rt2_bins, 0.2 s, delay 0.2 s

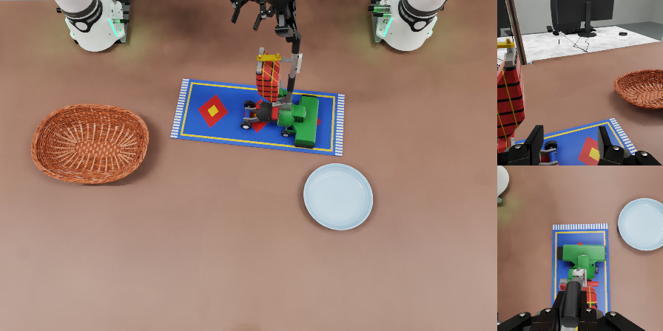R 325 99 420, 1 25 -97, 99 -10 -2, 19. L 169 -6 271, 84 -37 -40, -41 -91 -2, 59. Camera 844 27 1039, -33 -2 -94, -2 100 -2

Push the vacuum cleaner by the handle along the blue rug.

0 128 128 129 128 127 128 113 128 128 128 128 128 128 83
